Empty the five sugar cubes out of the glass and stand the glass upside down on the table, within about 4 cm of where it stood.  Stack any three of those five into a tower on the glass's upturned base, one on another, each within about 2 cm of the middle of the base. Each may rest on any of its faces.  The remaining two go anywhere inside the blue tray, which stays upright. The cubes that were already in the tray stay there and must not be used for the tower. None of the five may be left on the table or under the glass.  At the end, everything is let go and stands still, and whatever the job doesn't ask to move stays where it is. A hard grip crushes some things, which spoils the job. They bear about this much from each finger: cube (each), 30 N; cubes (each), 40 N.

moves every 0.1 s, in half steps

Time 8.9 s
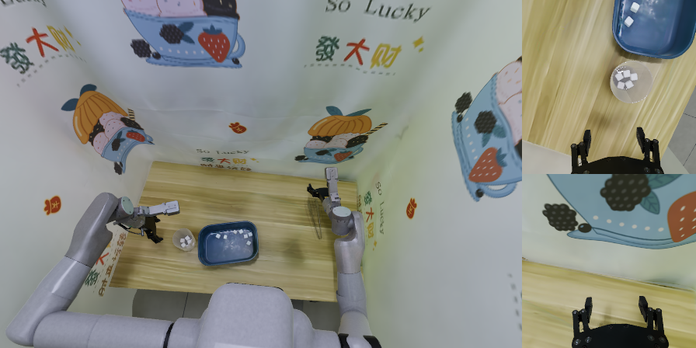C563 R562765374490560579599501512070e577753249 L403762323517598504532499405070e370688246

L511506498501496492500e499516492
L514510499501498492500e499516494
L517514495499500492500e500512498
L521514498499500492500e500510502
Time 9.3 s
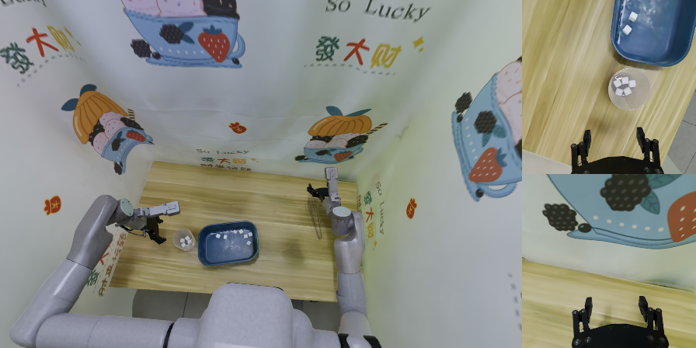C563 R562765374490560579599501512070e577753249 L406764323522597505533497406070e370691245

L524512502499502492500e501516506
L526512503499504494500e503522509
L528514501497504495500e502530511
L535516500497506493500e504536513
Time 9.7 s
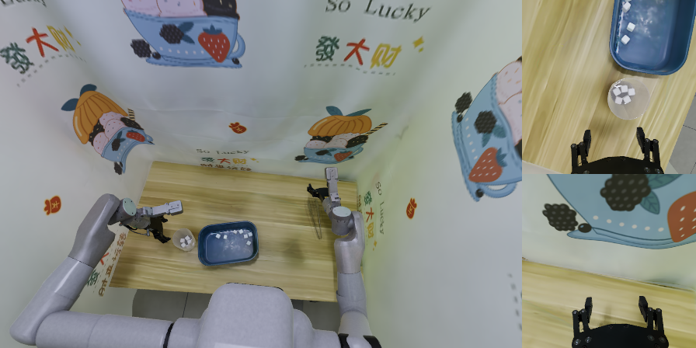C563 R562765374490560579599501512070e577753249 L410765324525597505531497405070e370690246

L540516501497508493500e503540517
L542516502497508493500e505540519
L536514502499508496500e505538519
L528506505500508498500e503536515
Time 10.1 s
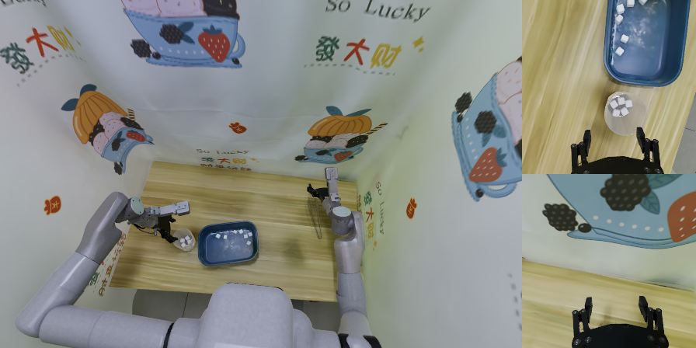C563 R562765374490560579599501512070e577753249 L417767325529596503526495404070e371691250

L525500507500508500500e505532517
L523498508500508502500e505530517
L519496507500508502500e503526515
L513496508502508502500e504522513
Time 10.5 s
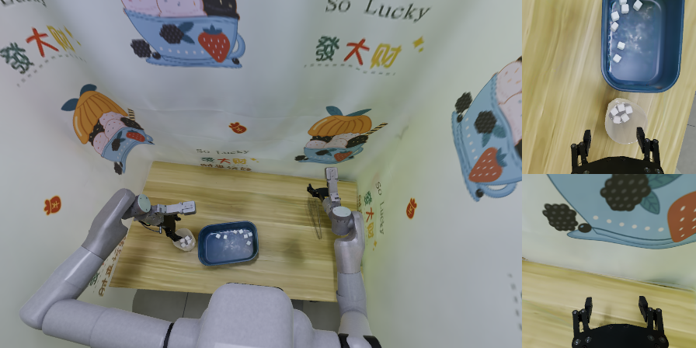C563 R562765374490560579599501512070e577753249 L421766326528596501520495402070e372691254

L509496508502506502500e504518511
L507494507501506504500e504512511
L505494507501504504500e504506513
L503494507501504504500e502502511
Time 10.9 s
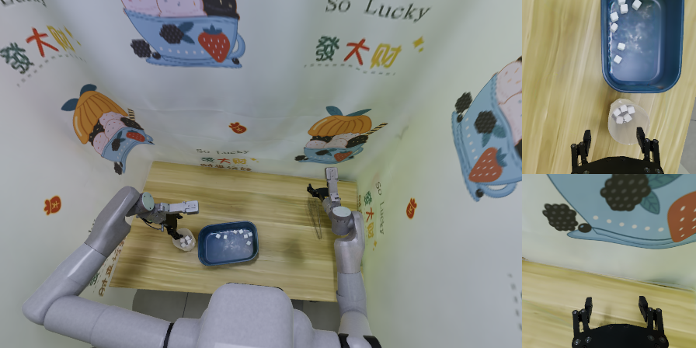C563 R562765374490560579599501512070e577753249 L423765327525597501517497401070e372691256

L501494504501504504500e502496511
L499494504501504504500e503490509
L497494506501502506500e503488509
L495492505e503488509
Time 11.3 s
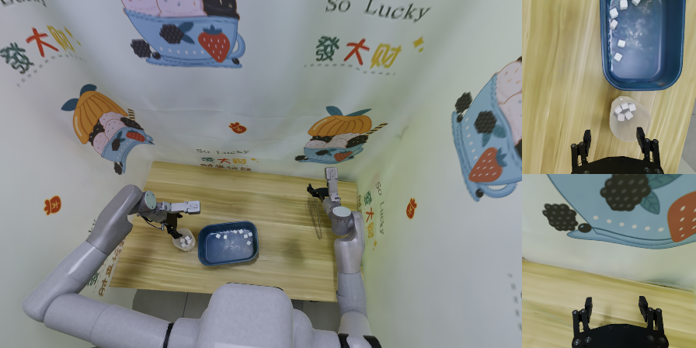C563 R562765374490560579599501512070e577753249 L422764328522598501515498401070e373689258

L495492505501502504500e501488504
L495494503e501490504
L497494504e501492504
L497496504500502502500e502494502
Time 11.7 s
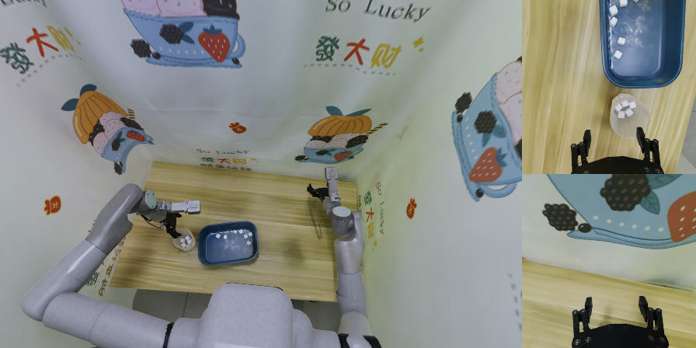C563 R562765374490560579599501512070e577753249 L422763328520598501514498401070e373687258

L497498504e502498502
L498498502e500498500
L500500502
hold
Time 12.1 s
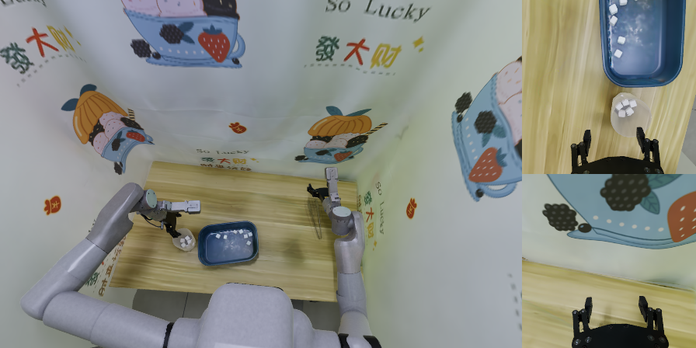C563 R562765374490560579599501512070e577753249 L421763328519598500513498401070e373687259

hold
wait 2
L494498501502498500500e497500491
L480494498506496501500e494500479
L464490496509494504500e489502461
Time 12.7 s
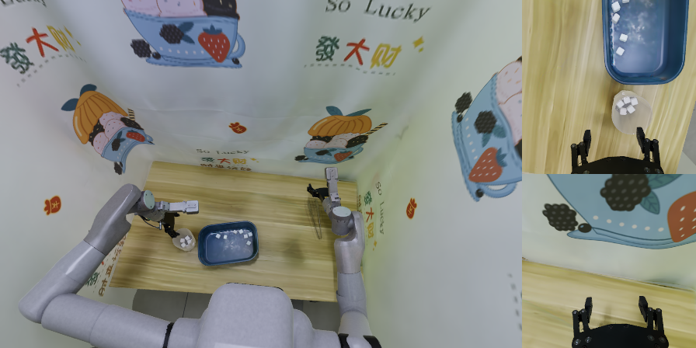C563 R562765374490560579599501512070e577753249 L419763328518598503515500401070e372687256

L455486492511494504500e487506447
L455486490514494501500e487516437
L466490486517492497500e488530429
L482496485518494493500e492542432
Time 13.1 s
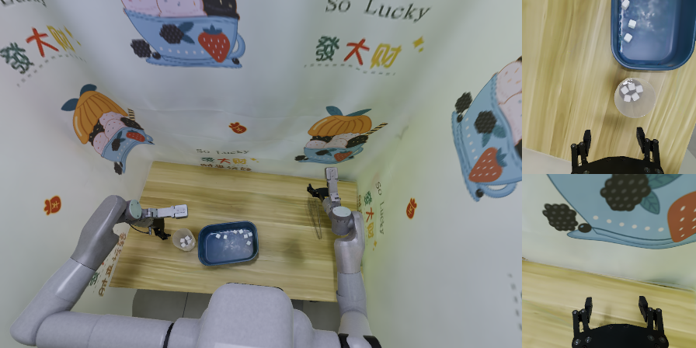C563 R562765374490560579599501512070e577753249 L411761326518597514520511403070e370692245

L502502488518498491500e498556441
L525500498519500487500e504570454
L547494508519504483500e508574467
L553494510517506485500e512564480
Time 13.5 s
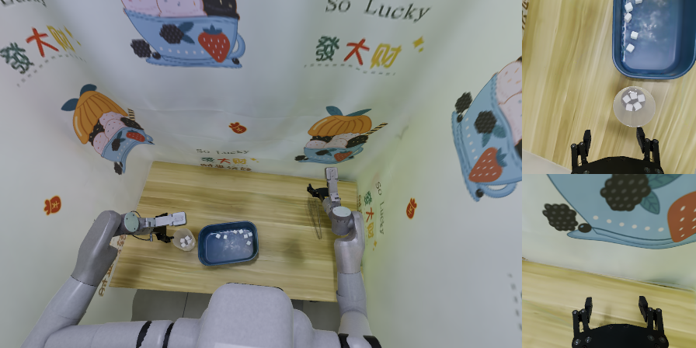C563 R562765374490560579599501512070e577753249 L415761326526593525520520404070e371703236

L547494510514506488500e510550490
L533494508510504492500e507532495
L516496503e504514499
L504498501
